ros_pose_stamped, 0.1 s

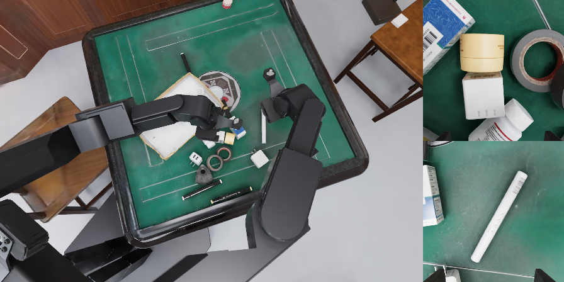R 639 -174 183, 13 24 -96, 89 -46 0, 51. L 495 -64 107, 10 -26 -96, -90 -43 2, 54. Camera 292 -211 926, 20 16 -97, 60 -80 -1
right_pose: {position: {x: 0.6388, y: -0.1741, z: 0.1835}, orientation: {x: -0.847, y: -0.515, z: -0.116, w: 0.069}}
right_gripper: {position: 0.0506}
left_pose: {position: {x: 0.4947, y: -0.0644, z: 0.1070}, orientation: {x: 0.839, y: -0.526, z: 0.112, w: 0.085}}
left_gripper: {position: 0.0542}

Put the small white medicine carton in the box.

right_pose: {position: {x: 0.6388, y: -0.1743, z: 0.1837}, orientation: {x: -0.847, y: -0.515, z: -0.116, w: 0.069}}
right_gripper: {position: 0.0515}
left_pose: {position: {x: 0.4949, y: -0.0677, z: 0.0992}, orientation: {x: 0.844, y: -0.519, z: 0.110, w: 0.083}}
left_gripper: {position: 0.0550}
